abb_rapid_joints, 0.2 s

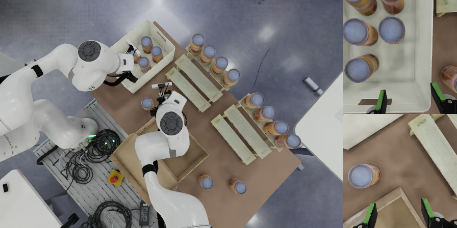R joints 35 11 18 -110 -3 141 -3, 413 135 174, 17 29 -94, 86 -51 0, 75. L joints 3 -38 -8 -155 -4 130 -5, 395 377 169, 19 1 -98, 11 -99 1, 76. Camera 323 12 1033, 10 9 -99, 72 -70 1
T_ROB_R: MoveAbsJ [35.3,10.8,17.7,-110.4,-2.9,141.0,-3.2], vmax, fine, tool0;
T_ROB_R: g_MoveTo 75.3;
T_ROB_L: MoveAbsJ [2.6,-38.4,-7.5,-154.6,-4.2,129.8,-5.3], vmax, fine, tool0;
T_ROB_L: g_MoveTo 76.4;

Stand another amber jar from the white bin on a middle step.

T_ROB_R: MoveAbsJ [40.4,17.3,17.8,-105.2,-9.0,141.9,5.0], vmax, fine, tool0;
T_ROB_R: g_MoveTo 75.4;
T_ROB_L: MoveAbsJ [10.2,-36.1,-7.6,-156.5,-1.6,136.3,-12.8], vmax, fine, tool0;
T_ROB_L: g_MoveTo 76.0;
